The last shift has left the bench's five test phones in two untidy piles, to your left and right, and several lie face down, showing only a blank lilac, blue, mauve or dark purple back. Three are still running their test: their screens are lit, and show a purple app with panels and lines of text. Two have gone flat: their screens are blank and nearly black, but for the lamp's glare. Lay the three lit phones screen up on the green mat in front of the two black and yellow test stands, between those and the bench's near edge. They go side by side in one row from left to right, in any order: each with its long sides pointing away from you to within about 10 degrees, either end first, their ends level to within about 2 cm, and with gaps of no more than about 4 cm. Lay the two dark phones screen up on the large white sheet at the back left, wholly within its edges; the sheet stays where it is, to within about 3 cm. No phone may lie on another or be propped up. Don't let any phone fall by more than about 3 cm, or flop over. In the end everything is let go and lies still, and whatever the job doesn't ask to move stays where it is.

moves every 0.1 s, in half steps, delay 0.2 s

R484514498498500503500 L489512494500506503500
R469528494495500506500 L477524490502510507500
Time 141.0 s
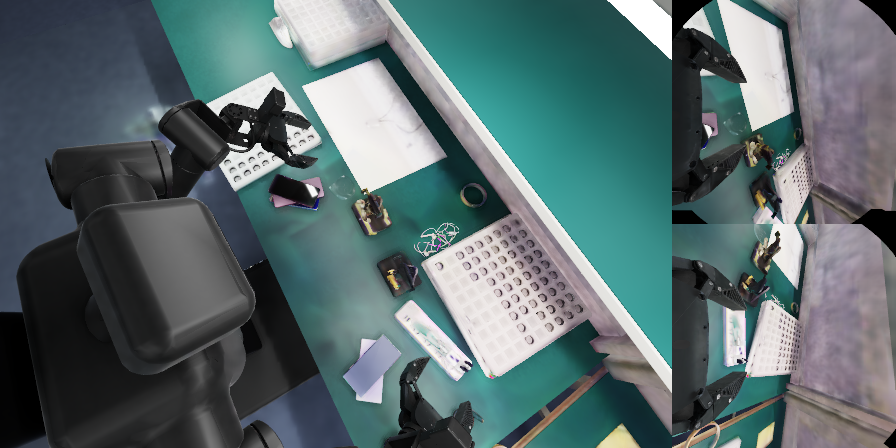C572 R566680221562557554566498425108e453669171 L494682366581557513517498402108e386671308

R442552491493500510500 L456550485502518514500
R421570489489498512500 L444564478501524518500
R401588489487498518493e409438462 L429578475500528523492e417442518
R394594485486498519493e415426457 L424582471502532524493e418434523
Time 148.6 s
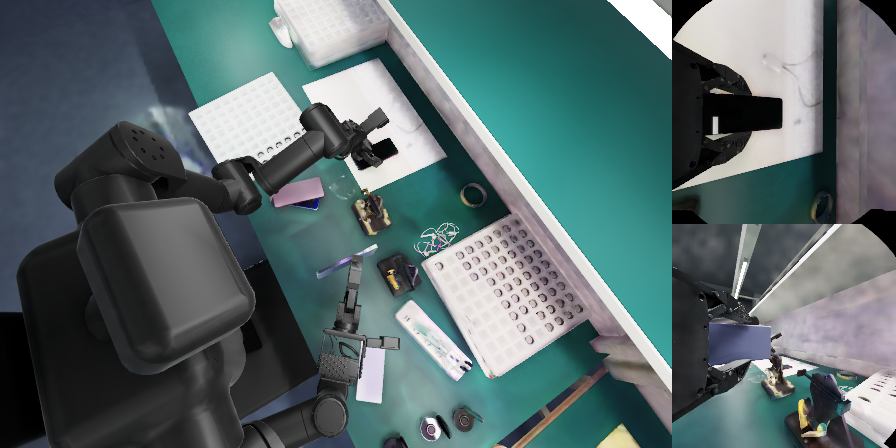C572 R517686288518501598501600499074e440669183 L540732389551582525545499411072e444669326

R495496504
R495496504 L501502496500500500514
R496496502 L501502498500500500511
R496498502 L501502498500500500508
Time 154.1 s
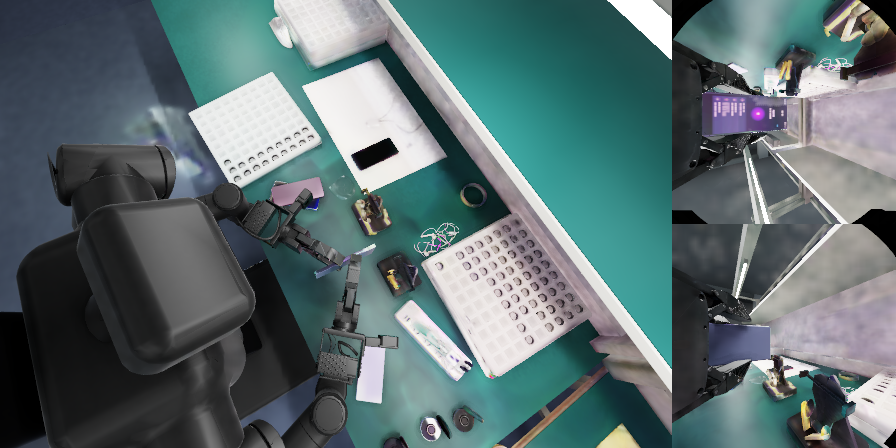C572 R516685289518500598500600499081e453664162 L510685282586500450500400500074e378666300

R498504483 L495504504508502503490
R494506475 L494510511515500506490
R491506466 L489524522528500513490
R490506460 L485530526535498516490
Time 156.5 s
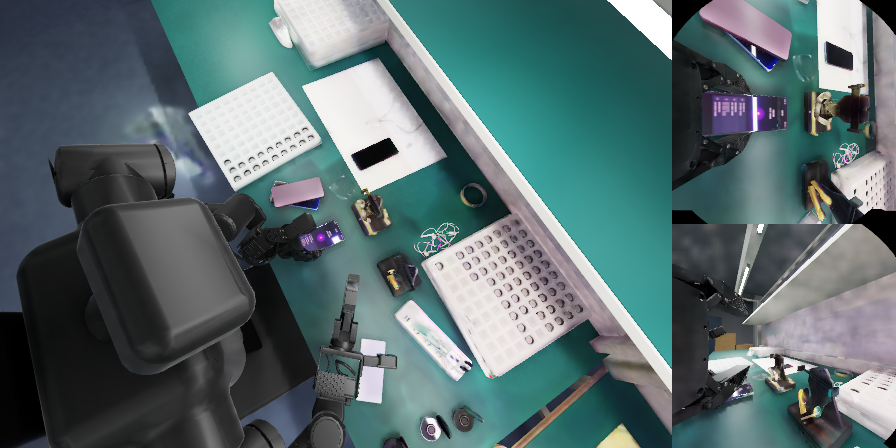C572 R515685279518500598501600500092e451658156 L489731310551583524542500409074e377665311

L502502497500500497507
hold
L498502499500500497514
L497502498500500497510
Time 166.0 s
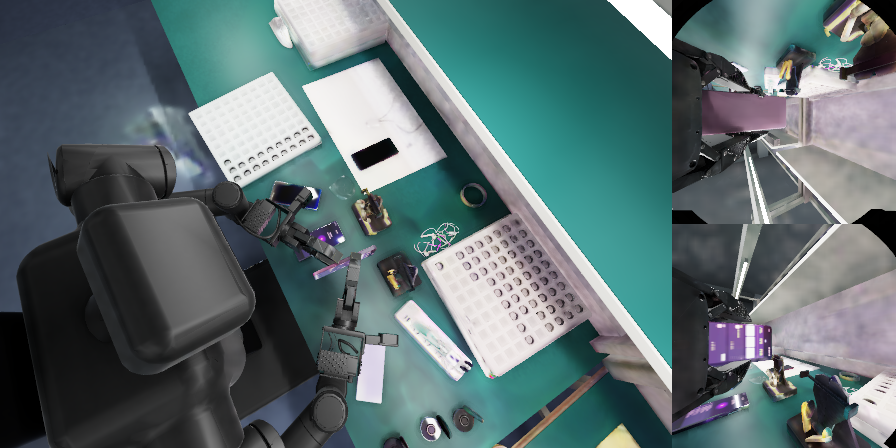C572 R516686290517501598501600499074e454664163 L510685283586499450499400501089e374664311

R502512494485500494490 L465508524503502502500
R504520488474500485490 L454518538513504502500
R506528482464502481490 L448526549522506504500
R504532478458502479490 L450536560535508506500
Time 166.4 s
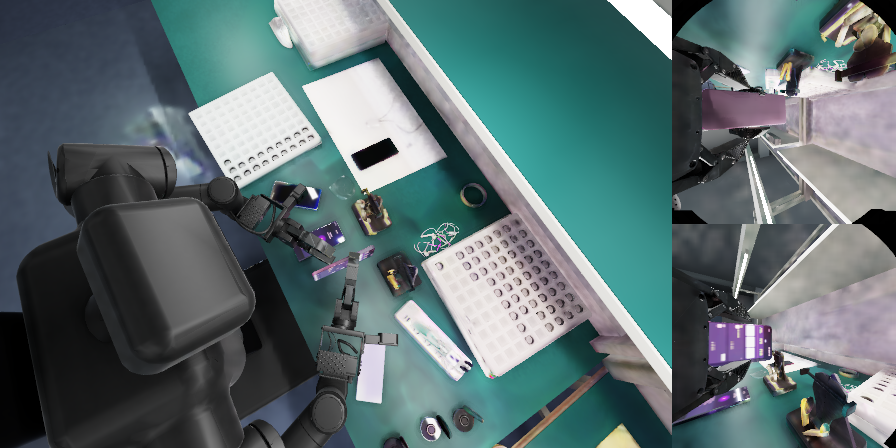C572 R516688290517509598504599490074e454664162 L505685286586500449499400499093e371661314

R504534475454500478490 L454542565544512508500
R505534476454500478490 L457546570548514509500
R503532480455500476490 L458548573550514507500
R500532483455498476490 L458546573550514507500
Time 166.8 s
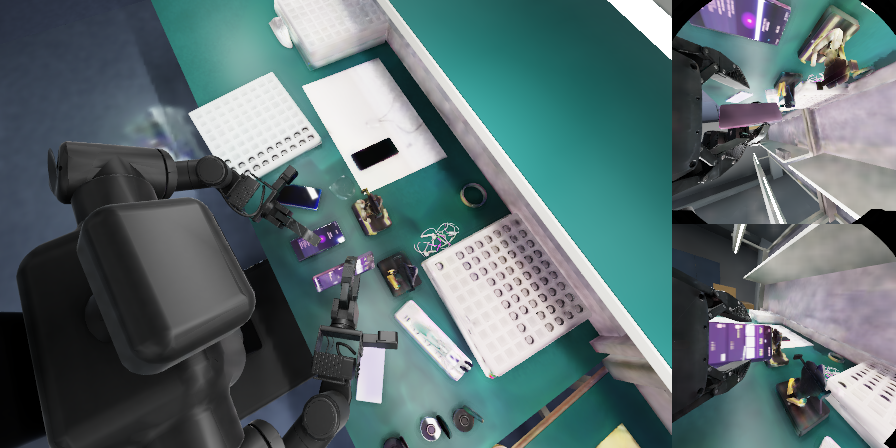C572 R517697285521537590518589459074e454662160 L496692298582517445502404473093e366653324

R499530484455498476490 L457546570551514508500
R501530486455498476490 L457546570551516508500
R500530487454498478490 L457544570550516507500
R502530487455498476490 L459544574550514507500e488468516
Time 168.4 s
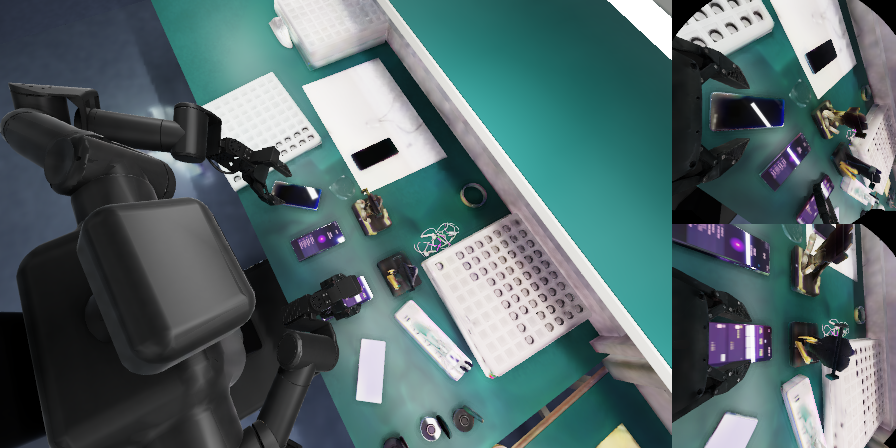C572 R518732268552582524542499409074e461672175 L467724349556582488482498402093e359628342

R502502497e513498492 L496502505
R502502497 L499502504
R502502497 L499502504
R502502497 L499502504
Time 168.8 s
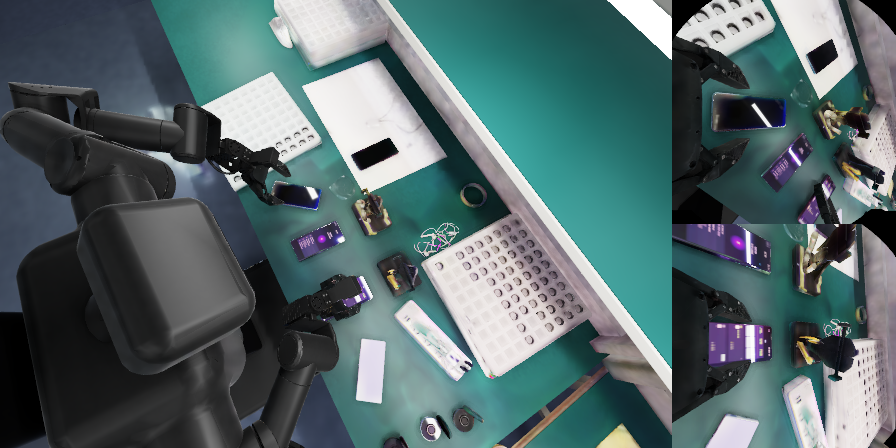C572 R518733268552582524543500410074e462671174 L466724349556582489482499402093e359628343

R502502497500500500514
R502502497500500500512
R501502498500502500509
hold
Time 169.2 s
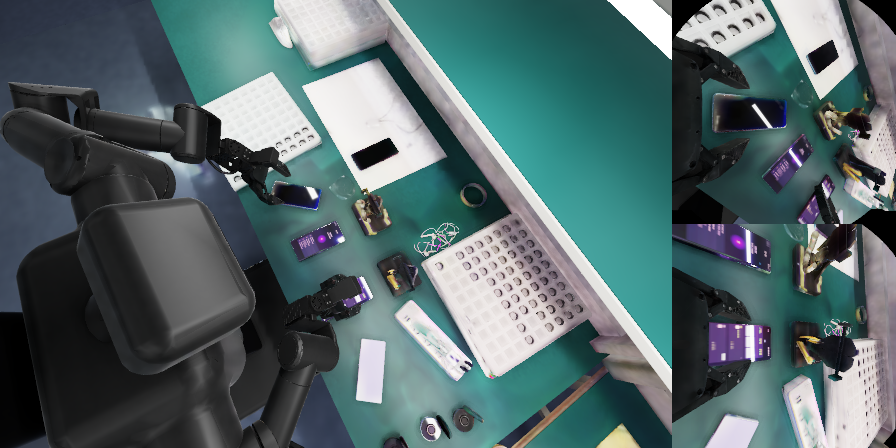C572 R518733268552582524543500410080e462671174 L466725350556582489482499402093e359628343

hold
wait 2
R498492499
R498484499
R495468494500496500500
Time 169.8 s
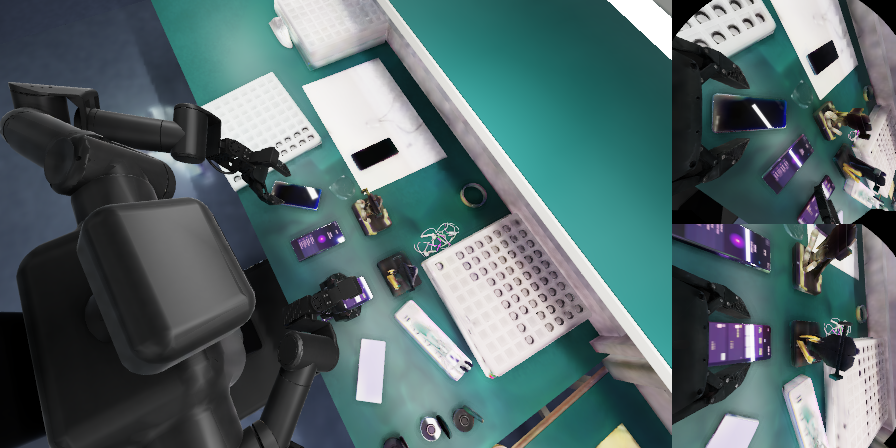C572 R518733268552582524542500409086e462671174 L466725350556582489482499402093e359628343

R494456488500494500500
R502452464501482498505
R507452443501472498505
R520466410497460498507
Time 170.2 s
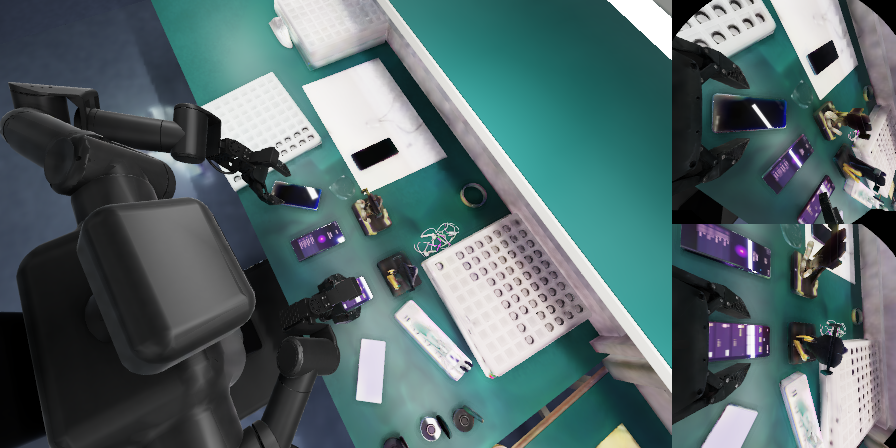C572 R517726266550582526546500411086e464669170 L466725350556582489482499402093e359628343

R523476392497450498505
R531488376496446495500
R526494372497444498500e587282380
R521506376494452498500e559306427
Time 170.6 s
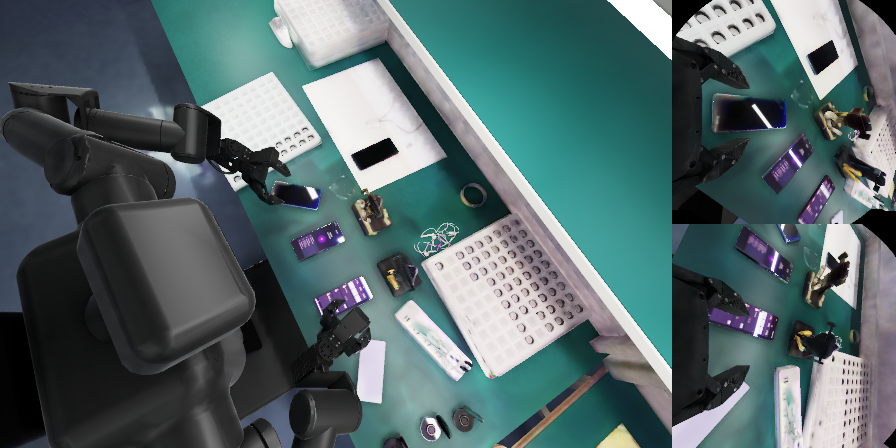C572 R520720250540581542570502429093e477650147 L466725350556582489482499402093e359628343

R507512413493466500500
R502518407493460502500
R511520398497454500500
R519530384494458501500
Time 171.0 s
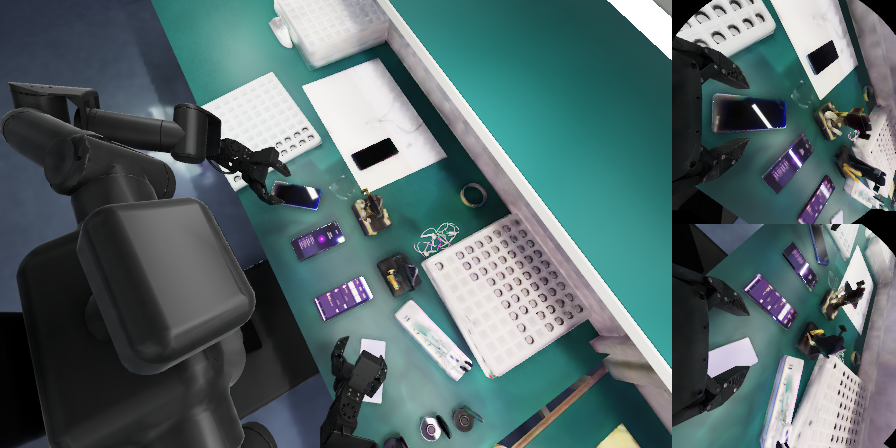C572 R524719231526581553590500456094e486618131 L466725350556582489482499402093e359628343

R513530410494468501500
R514524438497478498500
R506514469498490499500
R504508488
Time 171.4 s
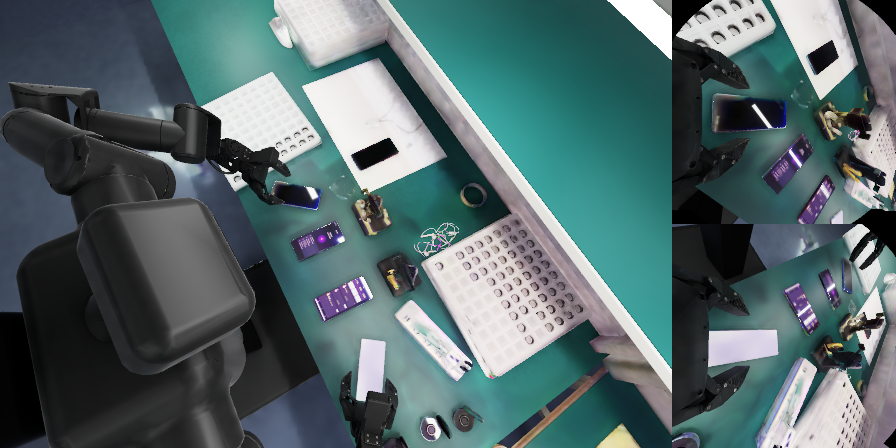C572 R527724214510582557599499483094e481610129 L466725350556582489482499402093e359628343

R500500500
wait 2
R500504510 L506504499
R501506518 L512508497
R502510537500498503500 L522516494
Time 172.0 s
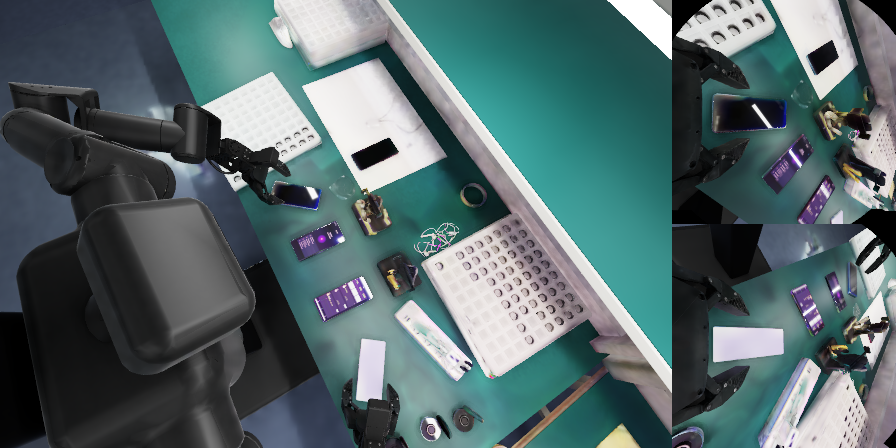C572 R528725211509582556599499485094e483610129 L466725350556582489482499402093e359628343

R504514548 L526522492
R506516549 L522522494
R503518542500496500500 L516522495
R501520528 L510522497
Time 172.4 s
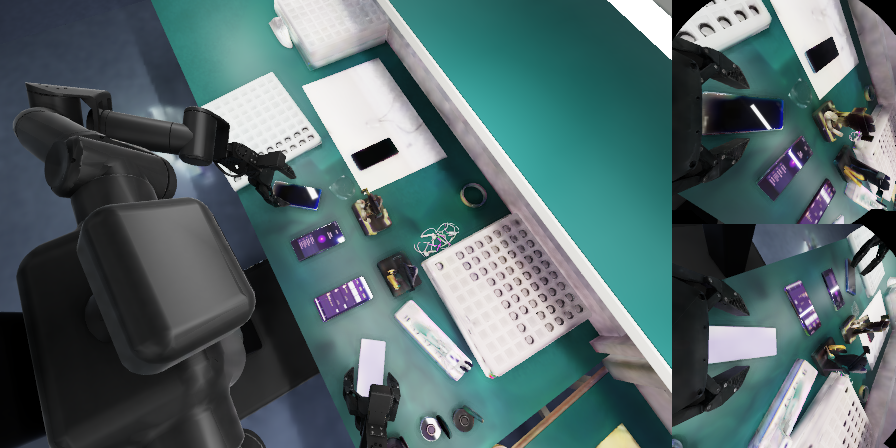C572 R529727218509582557599500485094e491611132 L471728349556582490482500402093e362631345

R500522517 L504520498
R496520505 L500514500
R496516499 L500510500
R498510499500500500481 L500504500500500500489
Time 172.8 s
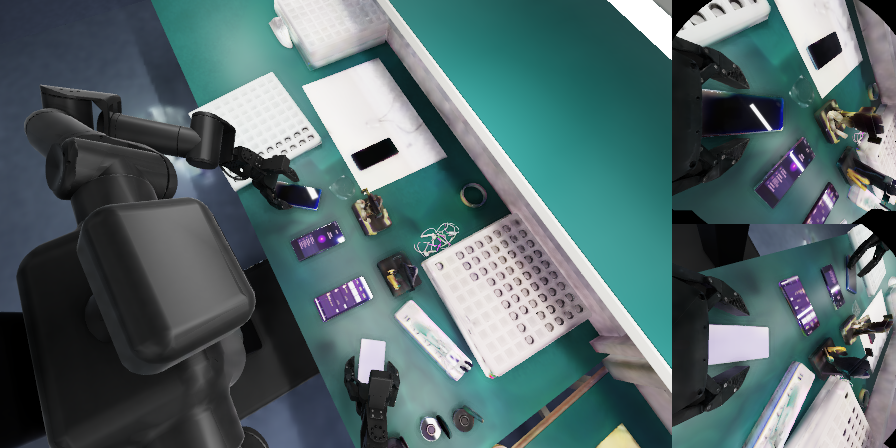C572 R529731224508582557599499486094e504610137 L472732349556582489482499402093e365634346

R497506498499500502481 L500502500500500500489
R495502496499500502475 L500500500500500500481
R497500498500500500484 L500498500500500500486
R500496500500500500482 L500496500500500500482
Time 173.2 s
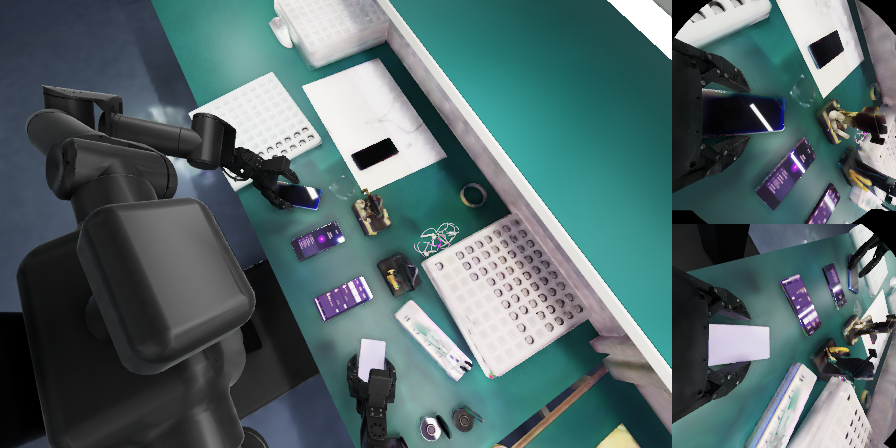C572 R529732224508582557599500487077e508610139 L472733349556582489482499402084e365634346

R499496502500498500486 L498496499500500500485
R500486503500500500486 L498486499500500500485
R500476503500500500486 L501476498500500500485
R505470506 L503472500
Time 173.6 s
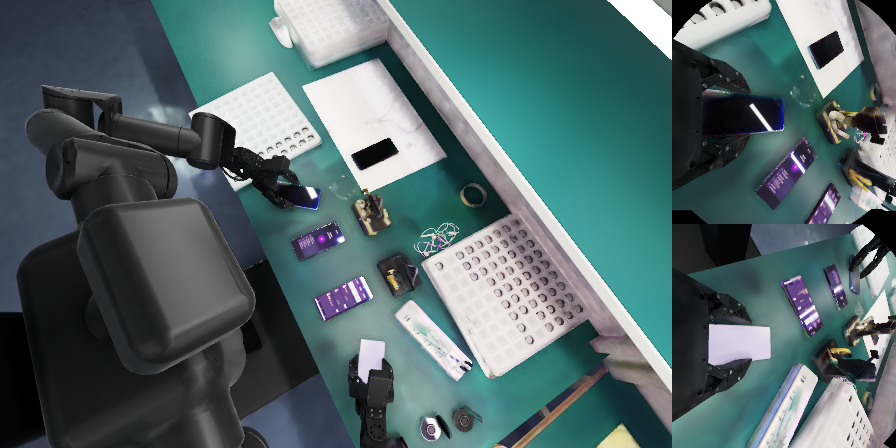C572 R529732223507582556599500487070e505610138 L472733349556582489482499402078e365634346

R508470506 L503474500
R506480505 L501484498
R503492502 L502494497
hold
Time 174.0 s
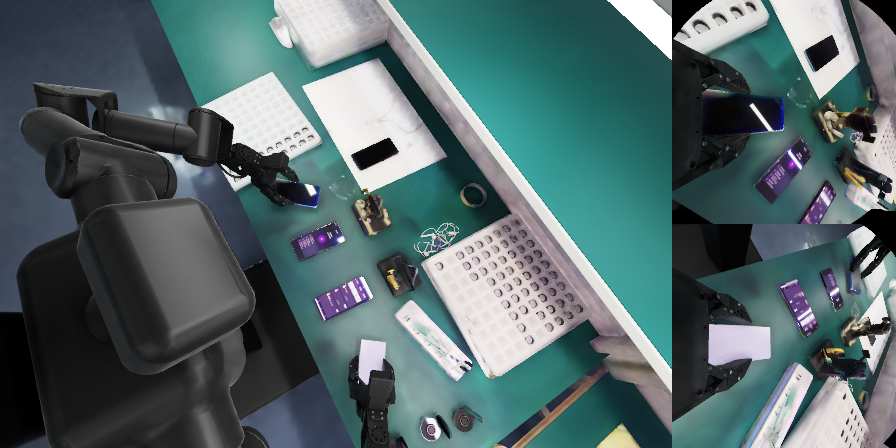C572 R529727223508582556599500487070e498611134 L472728349556582490482500402078e364632346

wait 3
R498488509505504506490 L510482510498496499490
R496478515509508512490 L517468518498492499490
R498460529516514519490 L537456540501486498490
R497448538522516527490 L550454557501482498490
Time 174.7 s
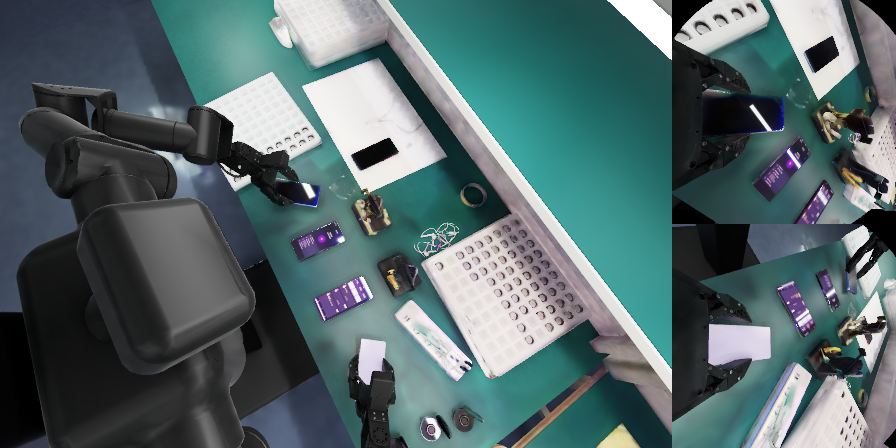C572 R528726224506581558599504485070e496612133 L472726349556582490484498401078e364633346

R498444549526520529490 L571460578502478497490
R499444554528524533490 L580472590502474497490
R495450564528522536490 L587484597502474497490
R493460567528522536490 L591492598502474497490e592566521
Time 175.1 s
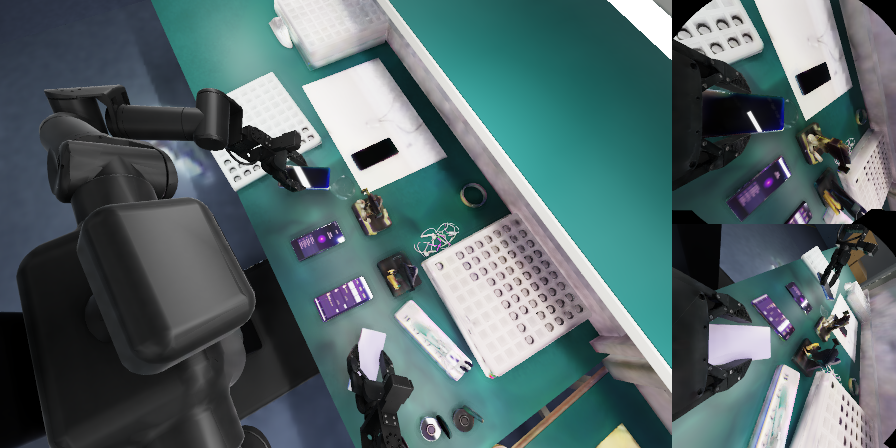C572 R526716233498571570593528475070e494613132 L482720361556583498499498400078e371638349

R490464570526520535490 L591496598501474498490e601566515
R486466569525520536490 L594494595500474497490
R486468569525520536490e519528514 L593492599502474497490
R482474564525520536490e449586494 L590496597501474498490
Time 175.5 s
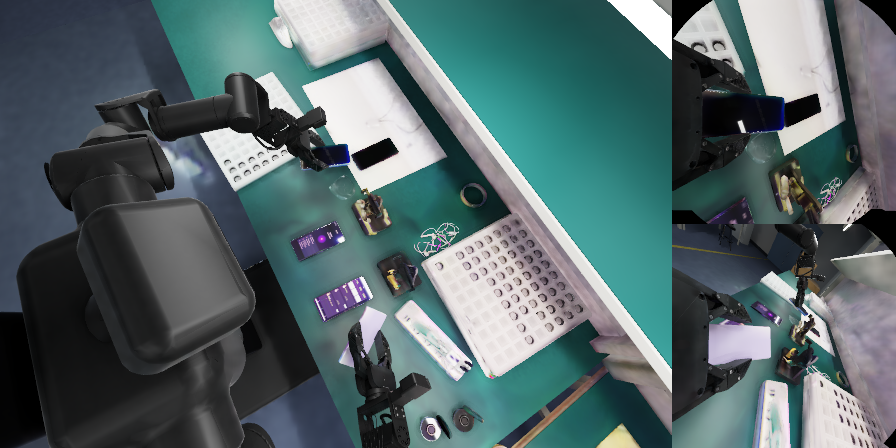C572 R524705250494550586573561469070e503612137 L501720384555583510520499402078e391651354

R469482562523518540490e364650461 L589498594501476498490
R476468572531528548490e313688446 L591498595501476498490
R483454587538534556490e295706454 L578512583500478497490
R479448599543538562490e275724467 L567524570500482497490
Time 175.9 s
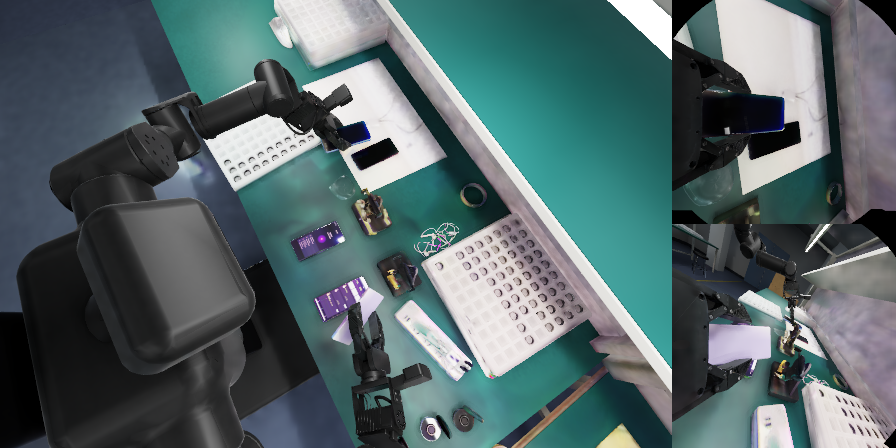C572 R522700260494538592559576472070e515612145 L517721403552583521537500407078e412655356

R477442608547540565490e254742478 L542540547500490500490
R479440612549542569490e230752490 L528546529
R483440607549544569490e212754502 L515540514
R489440599547546568490e195746514 L505532504
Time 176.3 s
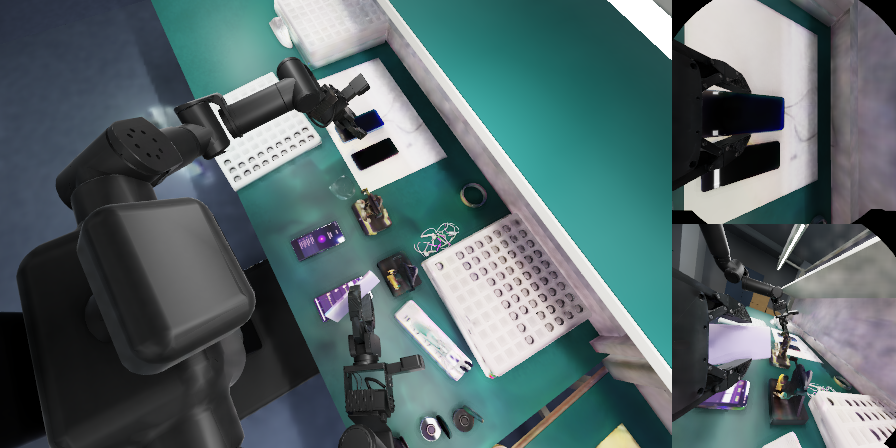C572 R519695271498524597540589479070e514621146 L527727413552582525545499411078e426655357

R499452574539542559490e197718518 L503518500
R504468548528534546490e212682522 L502510501
R501490516510514520490e252628517 L502502501500500500508
R499496504e282598514
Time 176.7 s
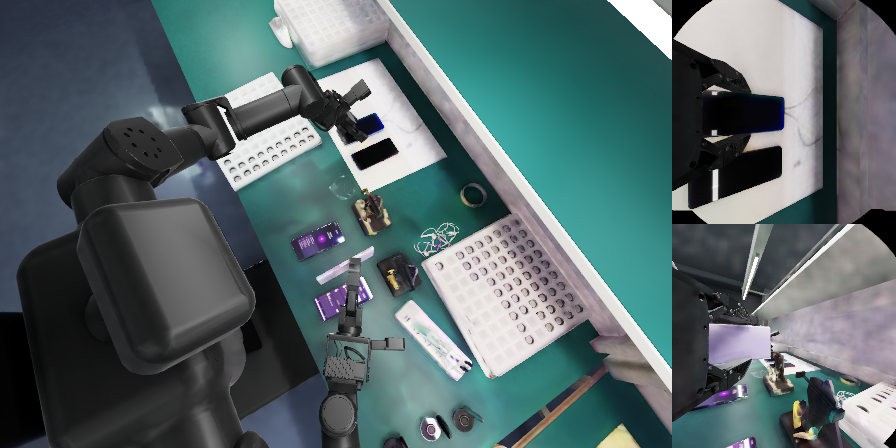C572 R516686287514503599506600497070e504640148 L528732414551582525545499411078e430655356

R500496503e286594512 L500502500500500500514e503506492
Re286594512 L500502500500500500511e503506492
Re286594512 L500502497500498500508
Re286594512 L497504498
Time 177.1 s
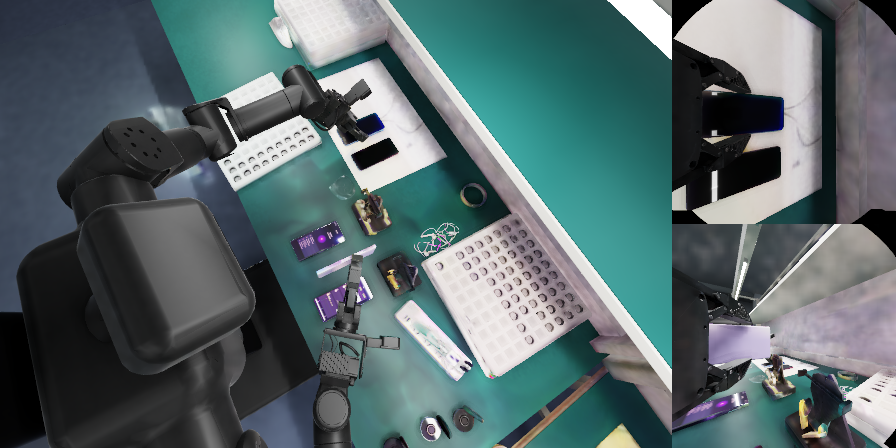C572 R517686289517501598501600499070e500644149 L528732415551582525545500411083e430655356

Re286594512
Re286594512
Re286594512
L498494499
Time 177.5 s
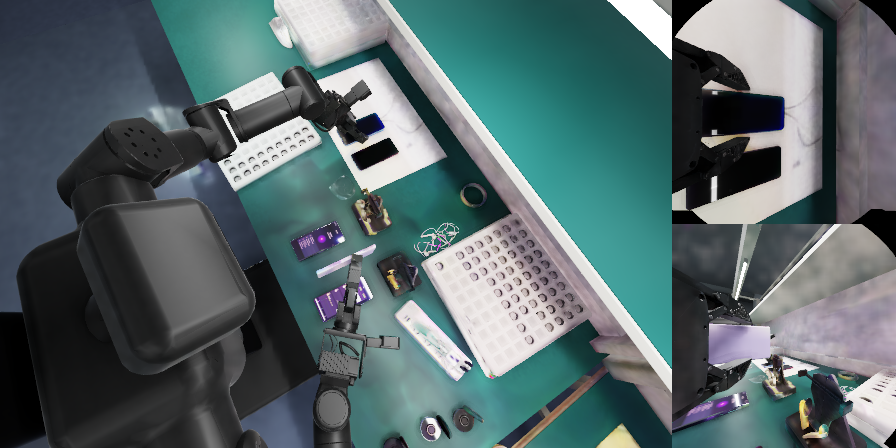C572 R517686289517501598500600499070e500644149 L528733414551582526545499411089e430656355

L498486499
L492468497500500497500
L485454496499500494500
L465444486493500490500
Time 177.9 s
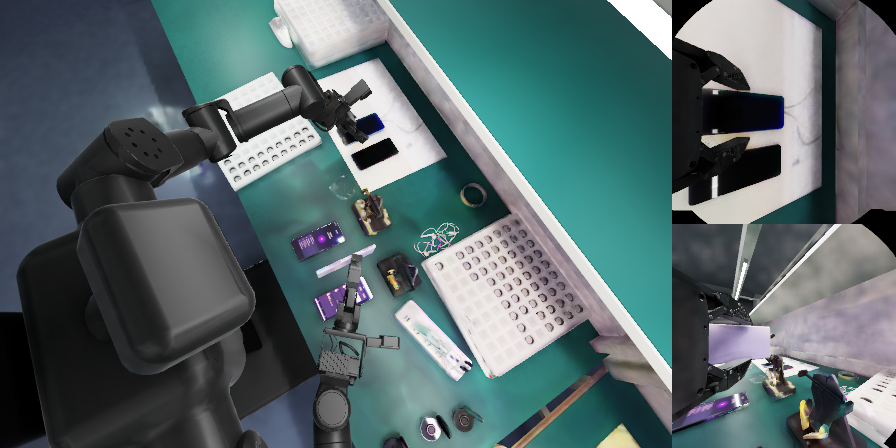C572 R517685289517501598500600499070e500644149 L528731414551582525545499411089e429656355

L450440473487500488500
L436444455480500483500
L432446434474502478500
L429458415471502478500
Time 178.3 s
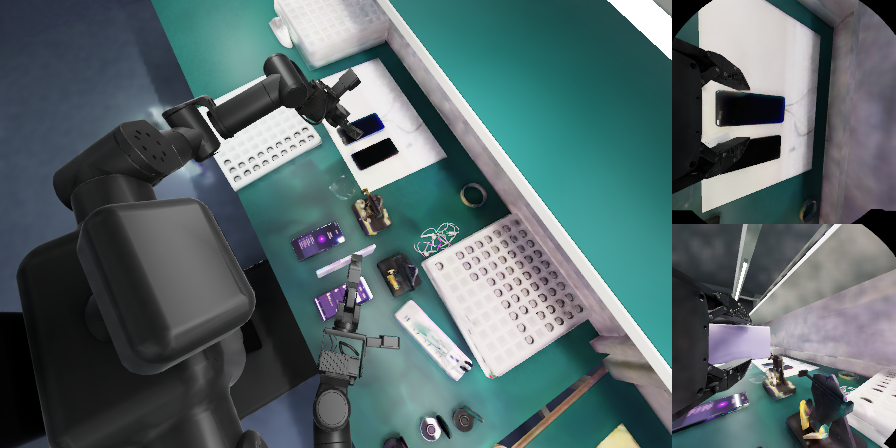C572 R516685289517501598500600499070e500644149 L521719408558579518544488411089e417657355

L435462404471502478500
L441464391468504476500
L443466393470504477500
L444466391468504479500
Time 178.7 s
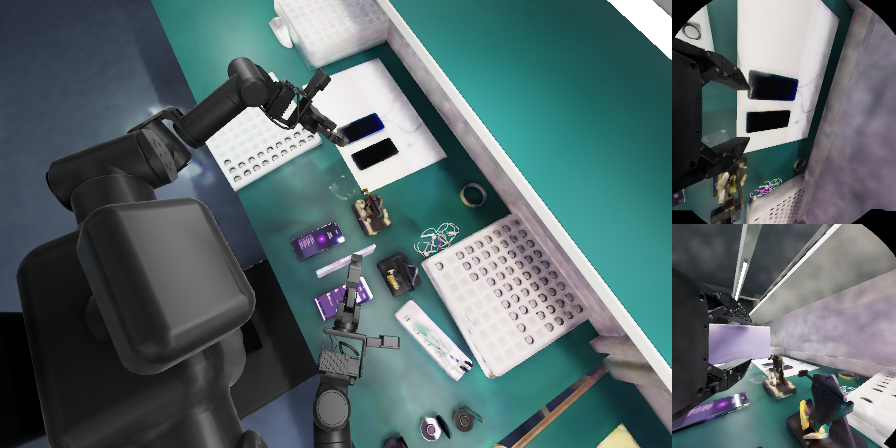C572 R516685289517501598500600499070e500644149 L510709389572570500537462415089e399660347

L444466391466504482500
L450466390465504484500
L455468389466504485500
L471472386466504485500e453496440
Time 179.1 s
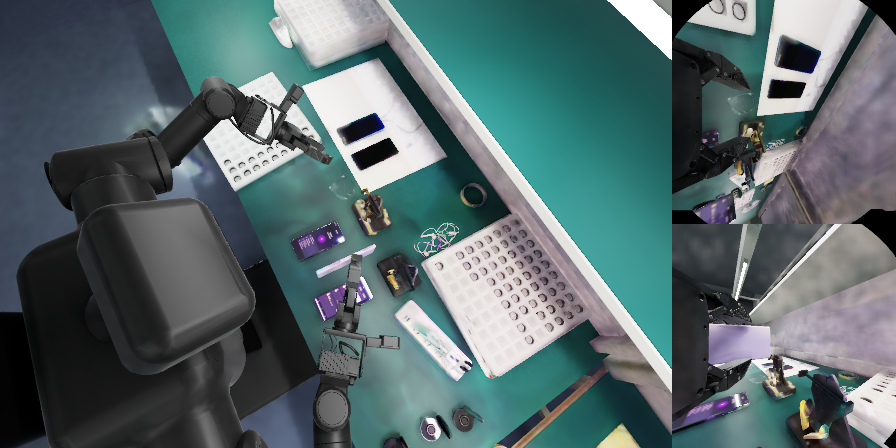C572 R516685289517501598500600499070e500644149 L500701365581555481526437427089e385663333

L483474382464506485500e460492447
L498482376463506490500
L509484374462504491500
L514482371460506490500e486500449
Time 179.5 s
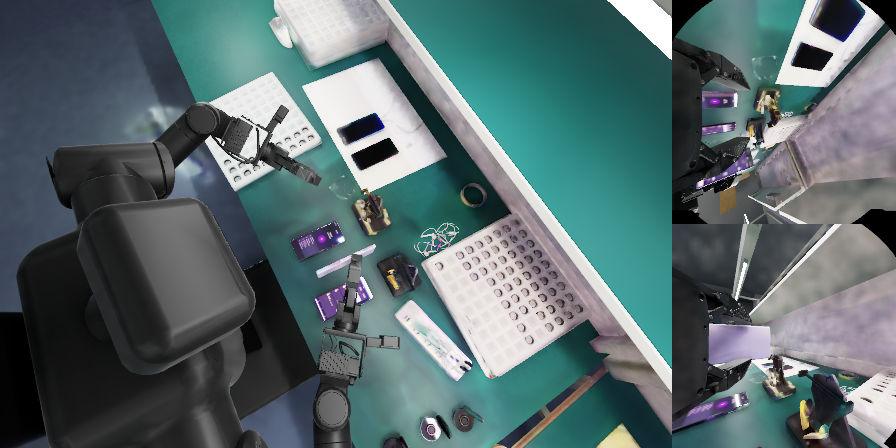C572 R516685289517501598500600499070e500644149 L495694341586539466515418445089e377663321

L516482372460504490500e478492456
L514484368462504491500
L515482366460504490500
L519480377462504491500
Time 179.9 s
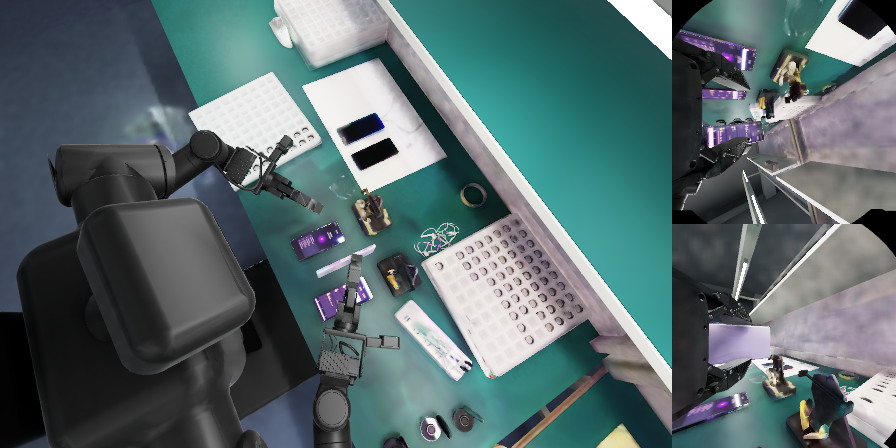C572 R516685289517501598500600499070e500644149 L498690316587521455507405470089e375664310

L522484387466502492500e491492466
L529488412475500494500e490492490
L527496420483504500500
L533498450492502501500
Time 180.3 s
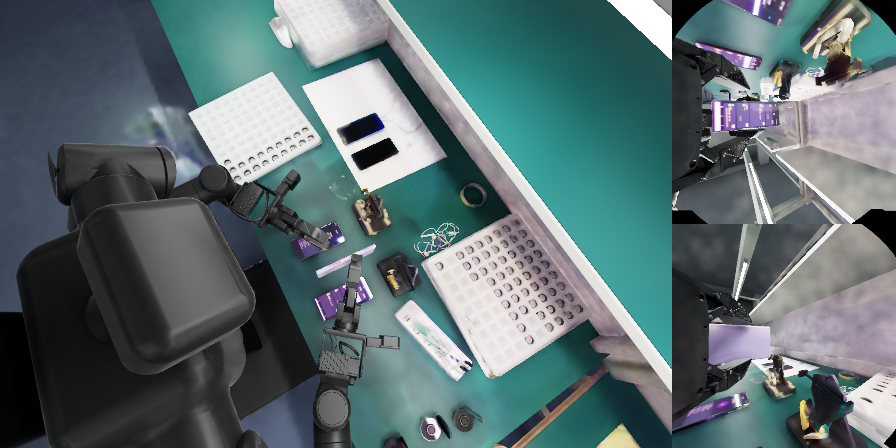C572 R516685289517501598500600499070e500644149 L503685292587502451500400495089e376665299

L534496471
L525500486e502504534
L517500490e493498550
L504504491500502500492
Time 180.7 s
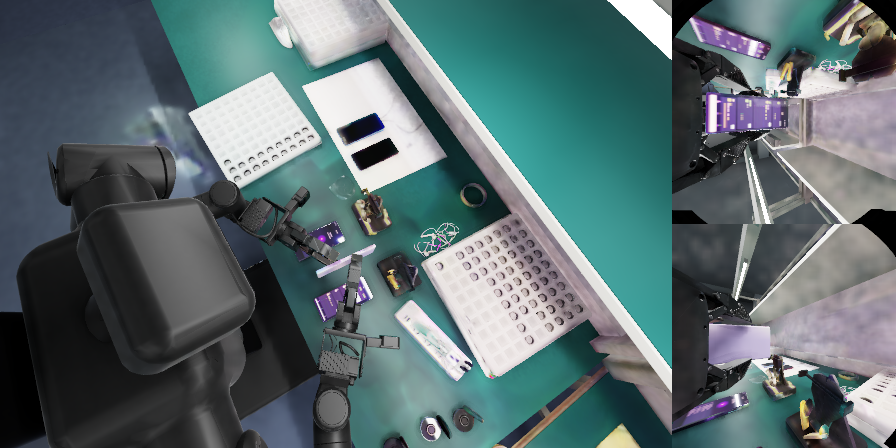C572 R516685289517501598500600499070e500644149 L510685283587499450500400501089e378666298

L502500494498502499492
L502500501500500500484e494496528
L502500501500500500488e490494533
L500500497500500500477
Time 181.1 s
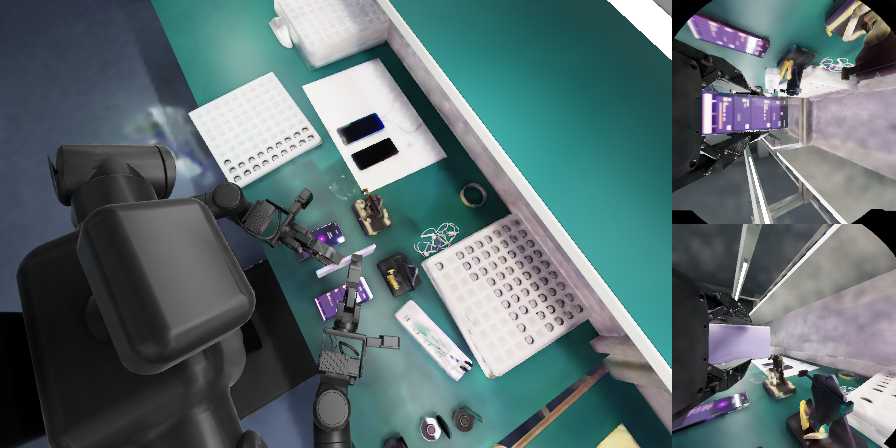C572 R516685289517501598500600499070e500644149 L510685282587499450500400501080e377666303

L501500498500500500482
L500500500500500500487
L500500500500500500487e496496519
L500500500500500500487e496496519
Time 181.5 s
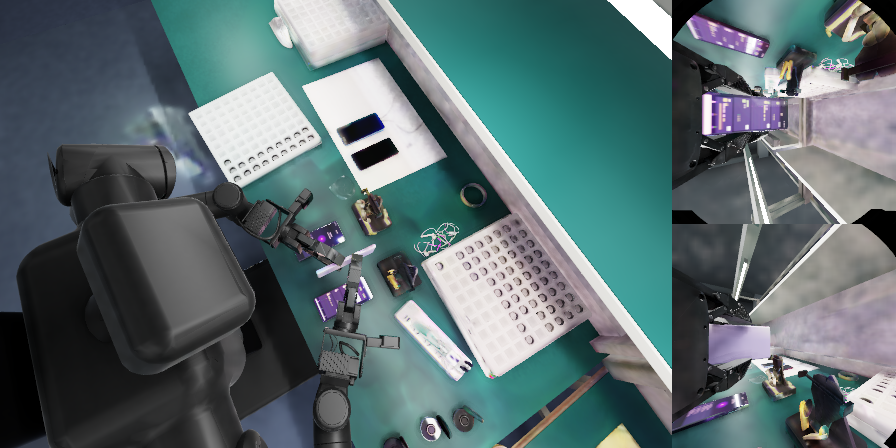C572 R517685289517501598500600499070e500644149 L510685282586499450500400501071e376665306

hold
hold
hold
R500500500500500500520
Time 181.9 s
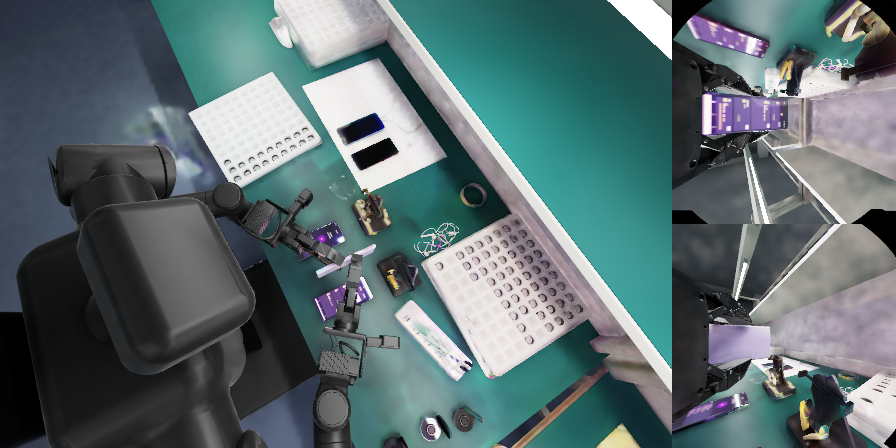C572 R517685289517501598500600499070e500644149 L510685282586499450500400501071e376665308

R500500497500500500520
R499500494500500500516
R498502489500500500507e524482501
R499504472e529466492 L499506502508500503490e492494517
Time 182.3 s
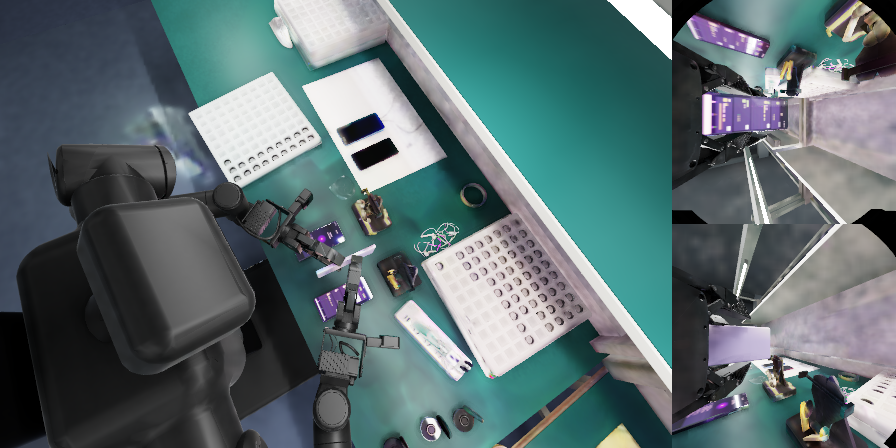C572 R516685289517500599500600499085e500643149 L510685282586500450500400501071e375665308

R496502459495500496500 L498512503515500506490e490490520
R503506442486500489500 L493522500528500513490
R507506433479500484500 L493530500537500518490
R518510429468502476500e524408471 L492530501543500520490
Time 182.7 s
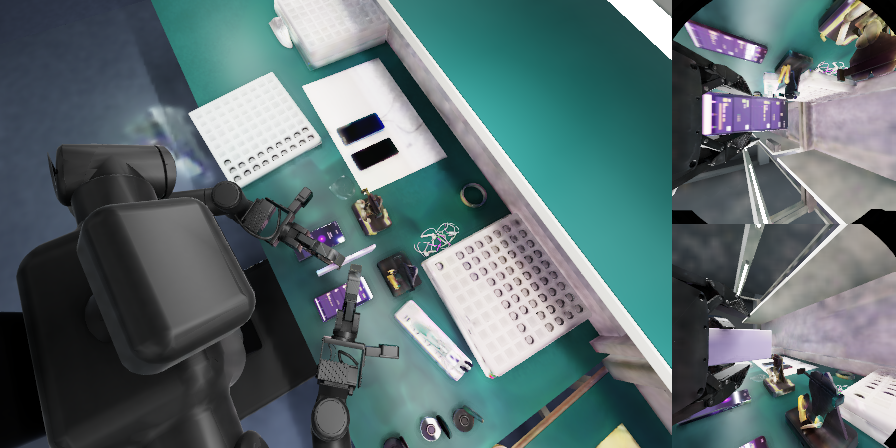C572 R516685283517502598502600498089e504637146 L510688283586508450504400492071e374664311

R521510431462500471500e522404477 L490534503547500520490
R532504434458500469500 L490534500547502520490
R536502435455502466500 L491534498546502519490
R533502435456502465500 L494532498546502519490
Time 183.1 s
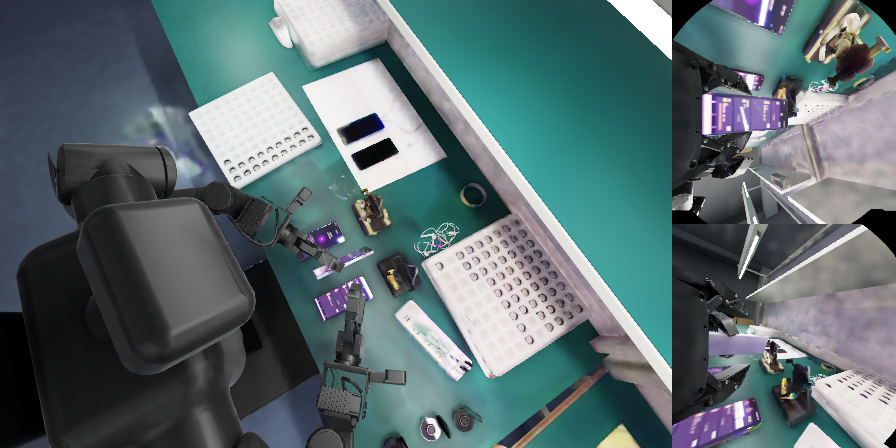C572 R519687269520522596520595474089e507620141 L508696283583537458519410460071e373662311

R533504435458500466500 L494532498547502520490
R535506434457500468500 L494530498547502520490
R536504435455502466500 L495530496546500519490
R535502436458500466500 L496530495546500519490
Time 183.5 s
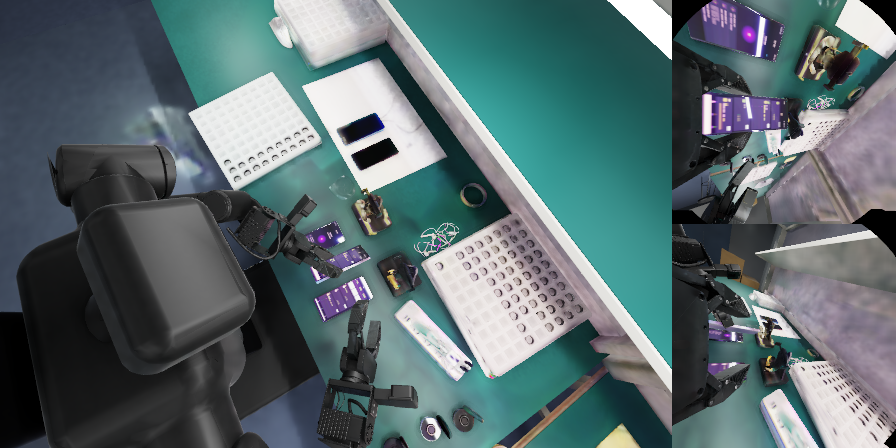C572 R526689255528545585541574447089e506605137 L506705285574562475532434432071e376665310

R534502438458500466500e476462489 L495530494544502521490
R536502435455502466500e476470489 L495532496544502521490
R538496439458502466500 L496536499546502519490
R533498442461500468500 L491546496538502516490e538518499
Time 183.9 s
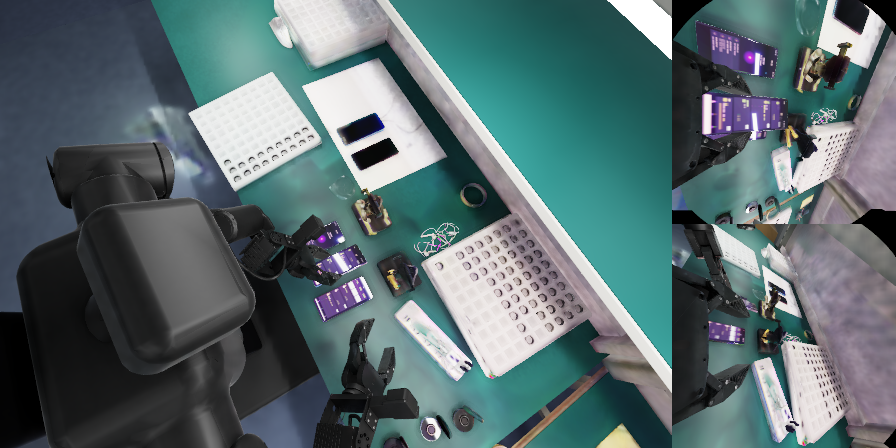C572 R533691242542562566555541427089e504595136 L504713286563578501541468415071e384670305

R530500447464500471500 L485554496531502516490e527510508
R524500461474500478500 L483558502520502510490
R518500473481500486500 L486556502511502506490
R511500486490500493500 L486548505505500504490
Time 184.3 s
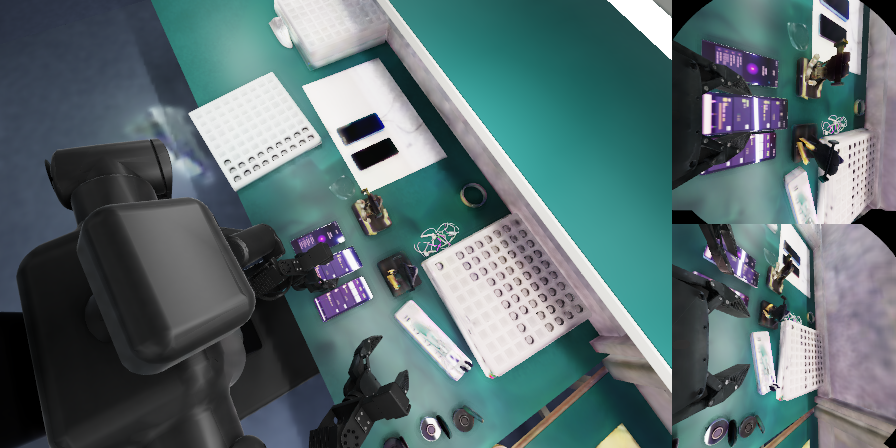C572 R539691230556567548560507420089e502592136 L501723286553582521542495409071e391673304

R504496498 L492538501
R503496500 L496522502
R504498498 L497514500e504502518
R504498498 L499506502503500500507e507502520
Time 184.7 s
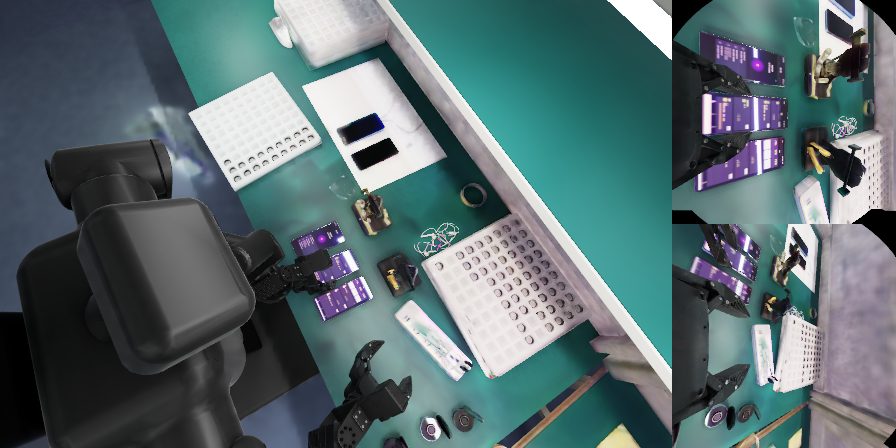C572 R540691228559567544560500420089e502592136 L500731287552582523542499409071e391673305

R503498500
L500500503500500500514
L500500503500500500510
L498494503502500501508
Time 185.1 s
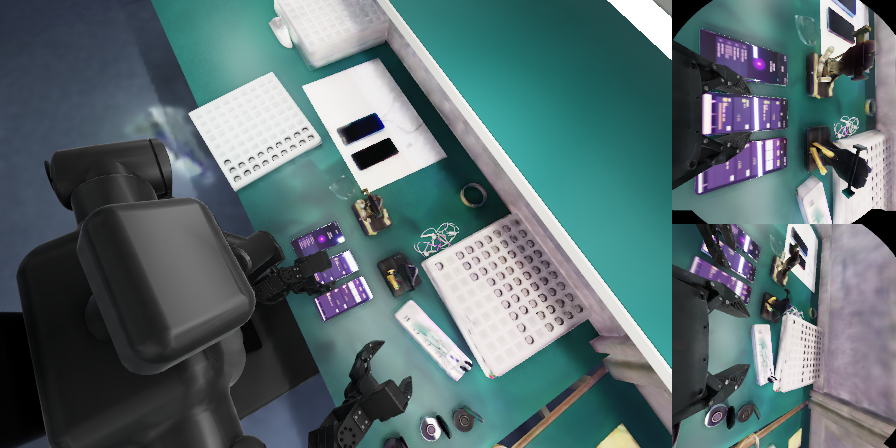C572 R540691228559567544560500420089e502592136 L500733286552582523542499409071e391673308

L497488500
L496474499
L494464498e496498505
L485446506
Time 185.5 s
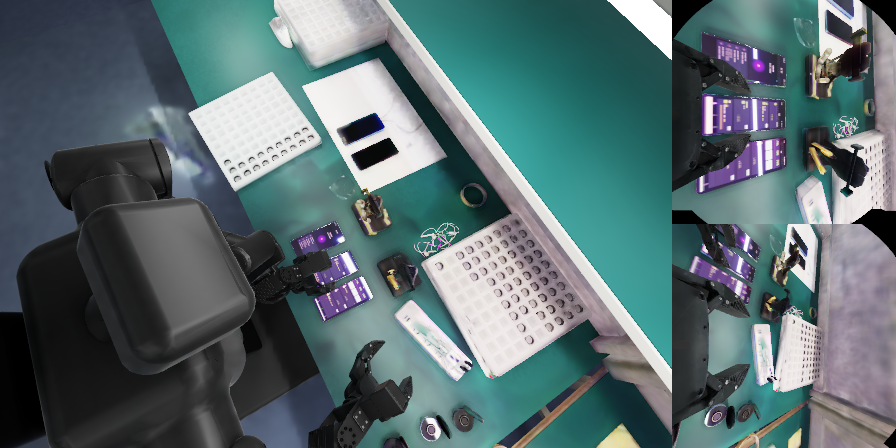C572 R540691228559567544560500420089e502592136 L499731287552582524542500409080e391673308

L481434516
L475424534
L469418544e466486489
L468420553e466486479
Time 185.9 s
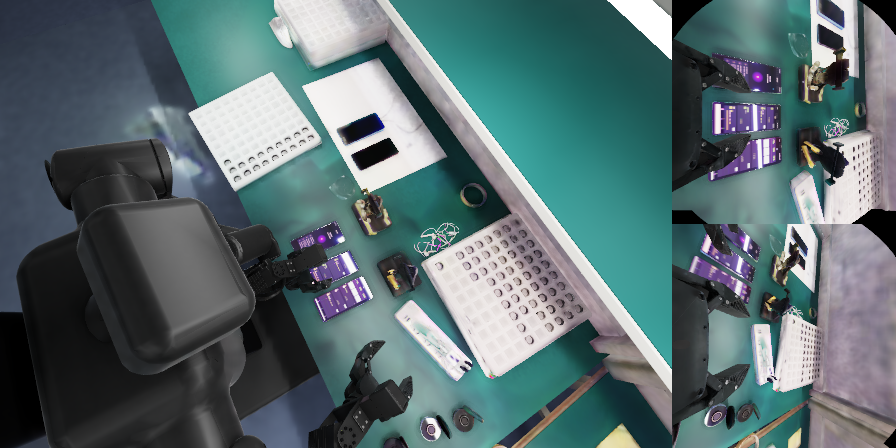C572 R540691228559567544560500420089e502592136 L496719289552582523542500409080e389672309

L467426550
L475444544
L483458532
L492480517e495498486
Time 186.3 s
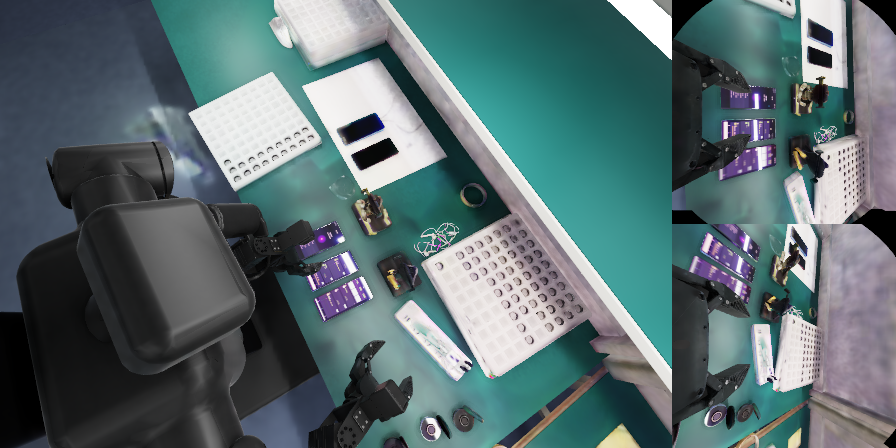C572 R540691228559567544560500420089e502592136 L490704298552582523541499409080e384670307

L498494506e496498485
hold
hold
hold
